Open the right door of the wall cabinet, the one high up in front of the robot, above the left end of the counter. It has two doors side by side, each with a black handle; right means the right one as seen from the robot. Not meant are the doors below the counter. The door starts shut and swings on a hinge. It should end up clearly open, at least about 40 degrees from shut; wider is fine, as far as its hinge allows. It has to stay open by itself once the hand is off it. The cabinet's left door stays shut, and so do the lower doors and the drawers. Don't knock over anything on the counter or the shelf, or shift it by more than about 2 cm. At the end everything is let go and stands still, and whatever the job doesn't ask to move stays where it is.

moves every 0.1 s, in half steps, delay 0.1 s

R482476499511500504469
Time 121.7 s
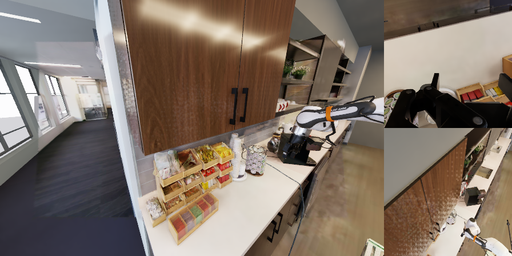C517 R659613432477597498410478462087e691522316

R463450497519500507469
R438416493532498512473
R420392484541498517483
R410380475546500519492
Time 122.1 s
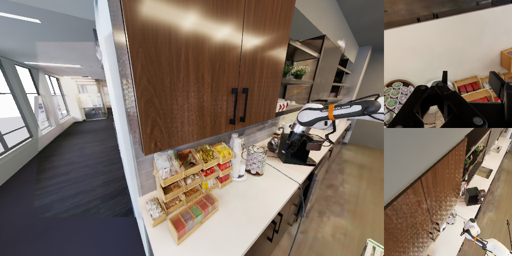C517 R654606434475597506411480459060e693522313

R411378468549500522500
R412380465549500522500
R414386466547500522500
R415390468547500522500
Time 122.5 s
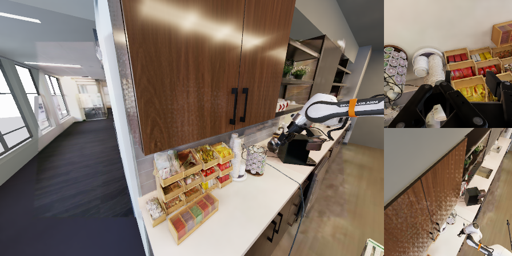C517 R641587434467590529413484453056e698524300

R416392470545500521500
R417392472545498521500
R418392474545498521500
R418392474545498521500
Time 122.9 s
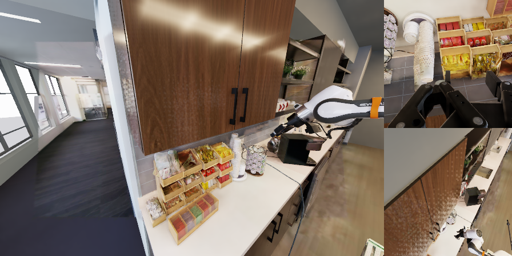C517 R629571432460579547415487449056e701526292

R419392475545498521500
R419392475544498520500
R419392477544498520500
R420392479546500519500
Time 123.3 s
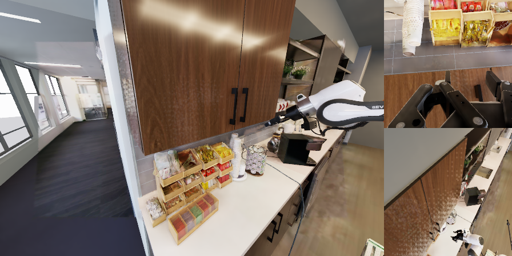C517 R614550430451558565417493444056e702528287

R421394481546500519500
R434408486540500515500
R447424494534502511500
R470456502520502506500
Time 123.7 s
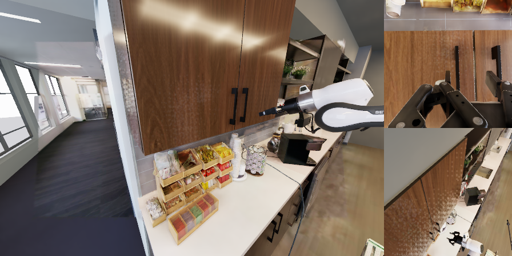C517 R601533427445537575419498442056e700528286

R488478508512502503500
R498490510505502502500
R502496510
R501496508
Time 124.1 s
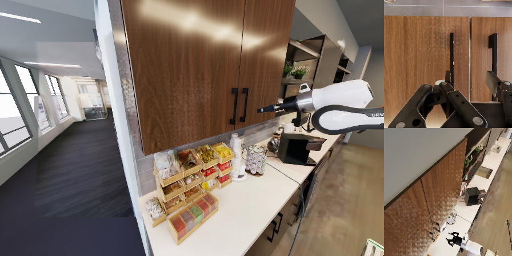C517 R598529426444531577419499442056e698527286

R503496507
R502498505
R502500504
hold
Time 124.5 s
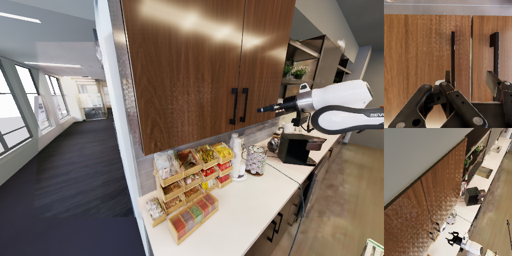C517 R599528427445531577419500442056e697527286

hold
hold
hold
R487498525
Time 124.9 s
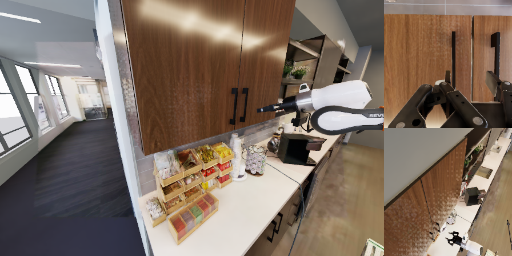C517 R599528427445530578418500442056e697527286

R474498554
R463496578
R457498594
R461498584
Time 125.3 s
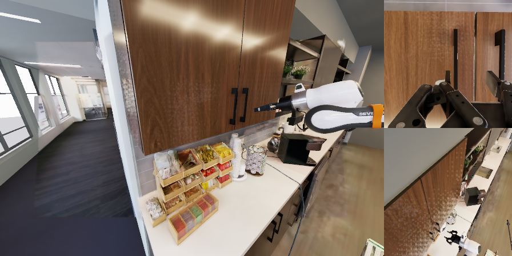C517 R597528431445530578418500443056e695526290

R464496576
R469494562
R473492552
R478492543
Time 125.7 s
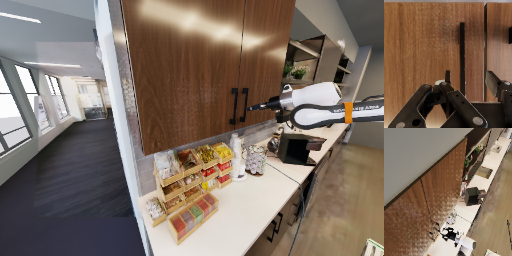C517 R591529443445531578418498443056e688522301

R481492535
R487494525
R489496520
R490496518
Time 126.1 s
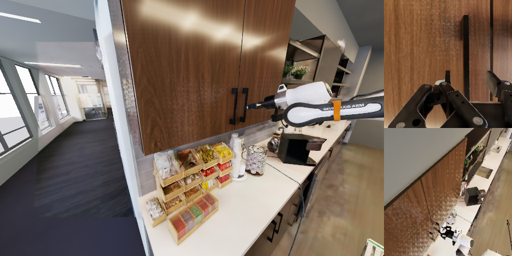C517 R588528448445531578418498443056e686522307

R490498518
R489498518
R489498518
R491498513
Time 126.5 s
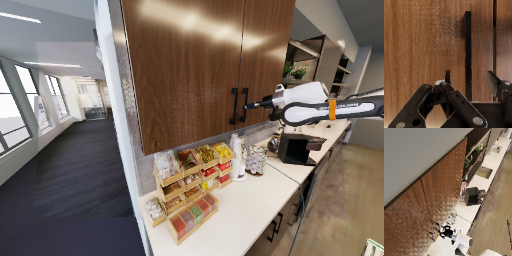C517 R587528451445530578418498443056e684522309

R493498508
R495498502
hold
hold
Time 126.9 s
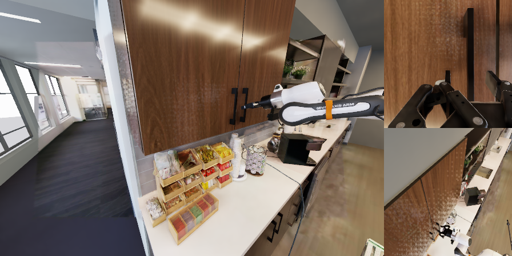C517 R586528452445530578418499443056e684522310

R497500499501500497460
R497502499501500497460
R500502500501500497460
R500502500499500498460
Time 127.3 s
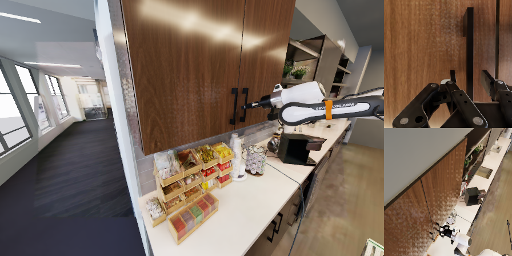C517 R586527452445530578418500443038e683522310

R500500500500500500467
R500500500500500500476
R507500490500498500486
R514500483500496500490
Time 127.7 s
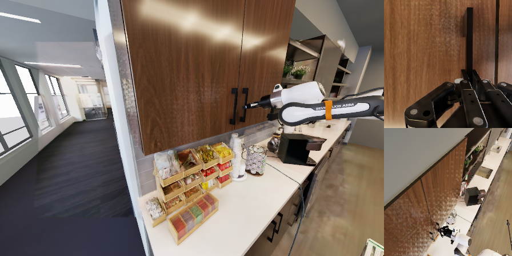C517 R586527452445530578418500443010e684522310

R533502461500488500490
R551502437500482500490
R571502419500478500490
R585502407498478501490
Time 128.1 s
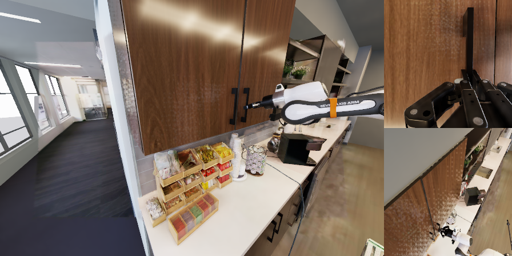C517 R587527449442530576421501439010e688522310

R591502401498476501490
R575502422498482501490
R578502425497480503490
R581500426497480503490
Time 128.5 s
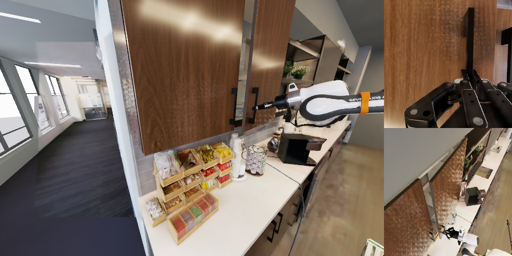C517 R596527439436531570427502432010e702524304

R586500424497476503490
R571500439497482503490
R577500438498480505490
R582500439498478505490
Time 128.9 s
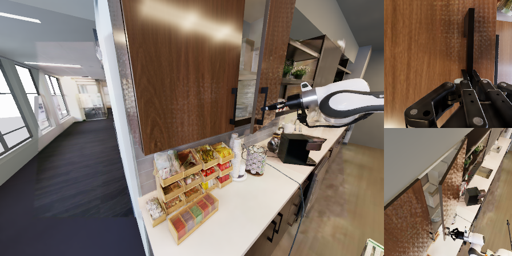C517 R605527431431532565432503426010e715529299

R588500434499476507490
R573500447499480507490
R578500449499480507490
R582500449499478507490
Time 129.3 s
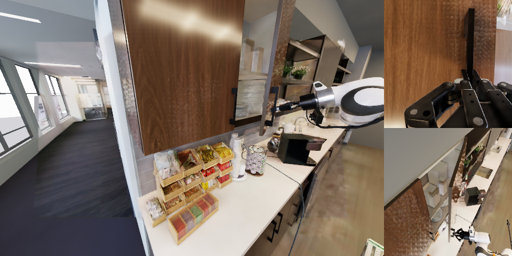C517 R613527424426533559438503421010e725534294

R590500446499476507490
R571500459499482507490
R576500459500480509490
R580500459499480507490
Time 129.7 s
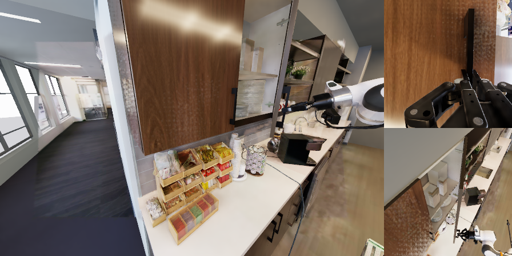C517 R624527417421533552446502416010e735543290

R590500457499476507490
R571500468499482507490
R577500467499482507490
R580500468499480507490
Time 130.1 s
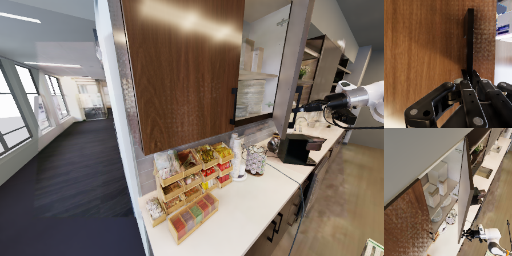C517 R634527411417533544453502411010e743552286

R590500466498478505490
R572500474500482504490
R577500476500482504490
R580500477500480504490
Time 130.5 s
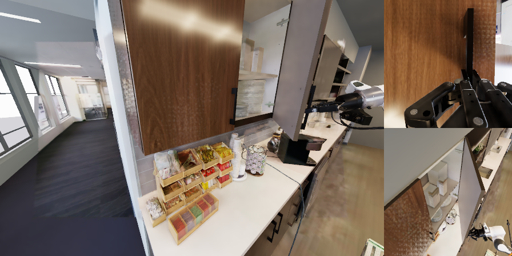C517 R645527406413532537461501408010e748559284

R590500475500476504490
R571500481500482504490
R576500483500480504490
R578500484500480504490
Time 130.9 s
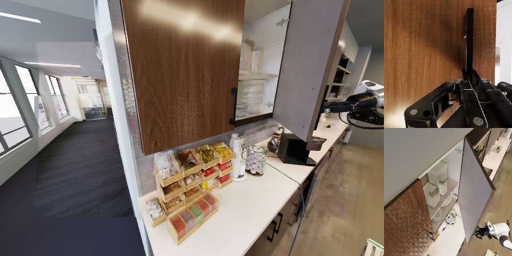C517 R655527403410532531468501405010e751564283

R587500483500476504490
R567500487500480504490
R570500490500478504490
R569502493500476504490
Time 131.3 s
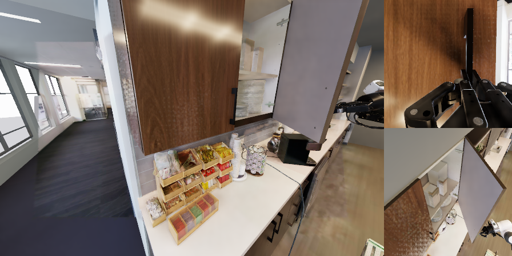C517 R667527400408532524475501403010e753568283

R571502492500474504490
R561502494500476504490
R553502496500478504490
R543502498500480504490
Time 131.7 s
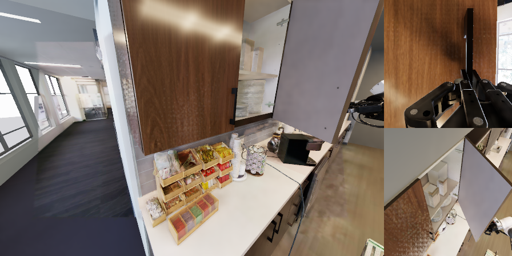C517 R679527398407532517483501402010e755571286

R535502500500482504490
R529502500500484504490
R522502501500486504490
R514502502500486504490
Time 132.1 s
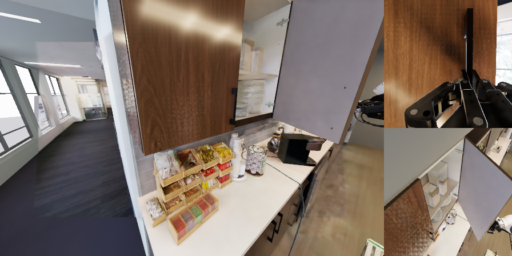C517 R685527398406532512487501401010e757572289

R512502503500488504490
R512502503500488504490e511502528
R514502502500486504490
R514502502500486504490
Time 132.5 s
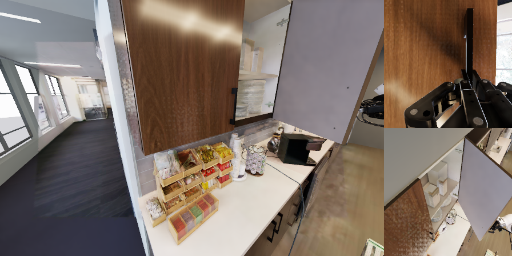C517 R687527398406532511489501401010e757572290

R510502502499488503490
R501502502499490503490
R496502502499490503490
R495502502499490503490
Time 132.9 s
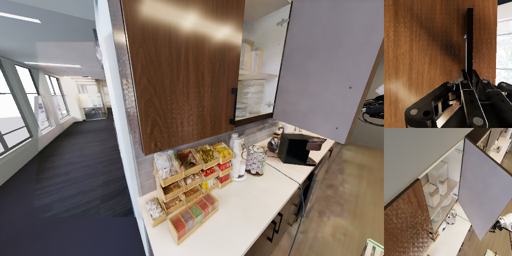C517 R690527398406532509491501400010e758573291

R495502502499490503490
R493502503499490503490
R493502503499492503490
R490502502499494503490
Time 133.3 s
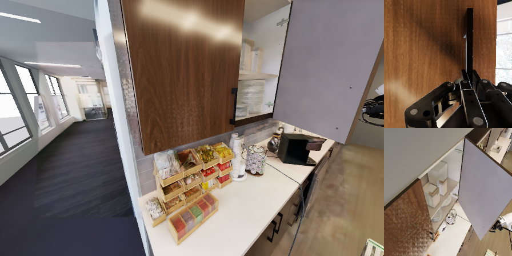C517 R690527397405532508492500400010e758573292

R493502503
R495502504499498503540
R497502503499498503540
R528492503499498503540
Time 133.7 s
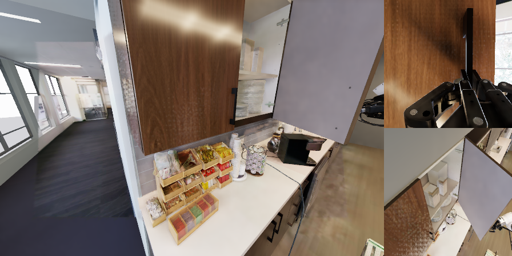C517 R689527397405532506494500400011e759573294

R552482498501500502540
R552478494501500502540
R557476490500500500540
R552480489499500498539
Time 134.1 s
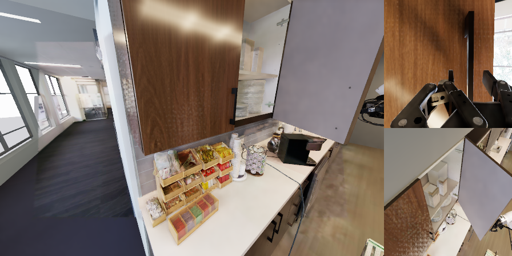C517 R695526398405530505495500400052e759573295

R547482492499500498530
R541484494499500498521
R535488495498500496512
R524492496
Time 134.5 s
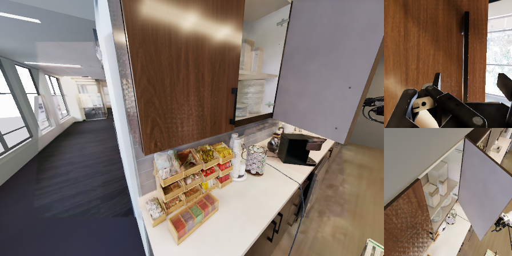C517 R702523398404528505495501400086e760573296

R521494497
R518496496498502495500
R518496496498502495500
R521496497498502495500
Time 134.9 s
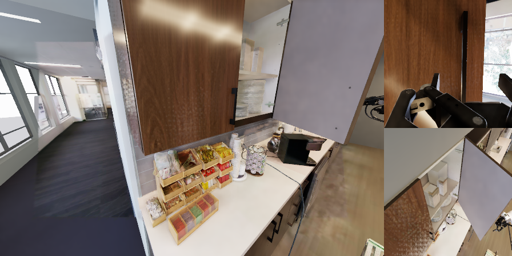C517 R705522397404528505496501400087e760573298

R523496496498502495500
R516498497496502495500
R510500498496502495500
R505502498496502495500
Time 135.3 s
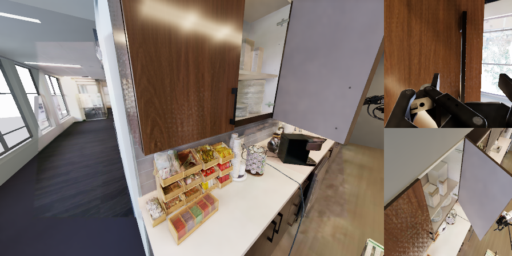C517 R707521397404528505496502400087e760572299

R503504497498502495500
R503504497498502495500
R501502497498504495500
R501502497498504495500
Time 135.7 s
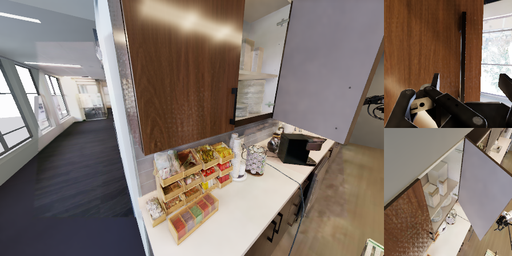C517 R708521397404529504496501400087e760572299

hold
R501502497
R500502496
hold
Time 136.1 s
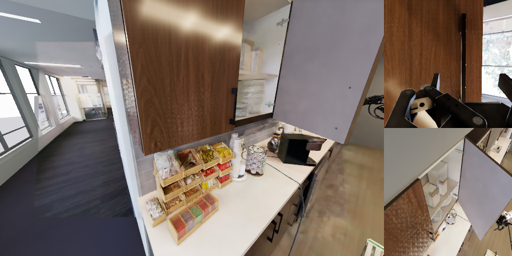C517 R708522397405531505495500400087e759571299

hold
hold
hold
hold
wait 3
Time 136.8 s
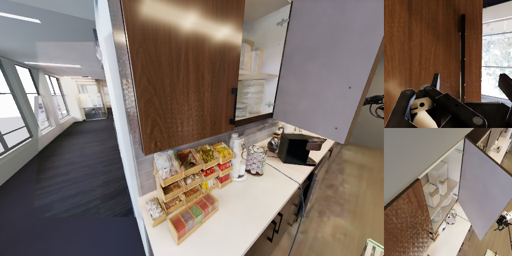C517 R708522397405531505494500400087e759571298

hold
hold
hold
hold
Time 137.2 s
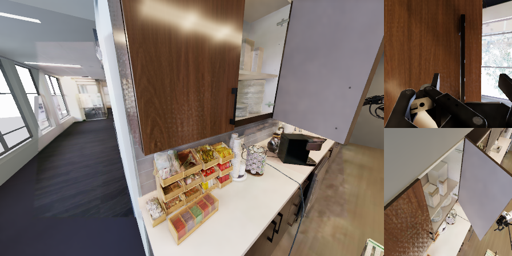C517 R708522397405531505495500400087e759571298

hold
hold
hold
hold
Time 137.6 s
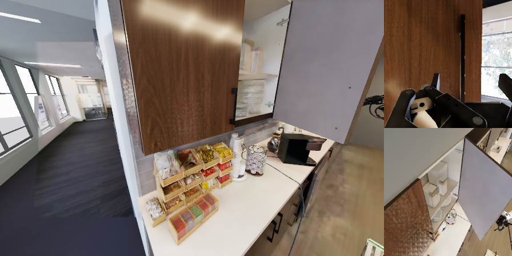C517 R708522397405531505495500400087e759571298

done
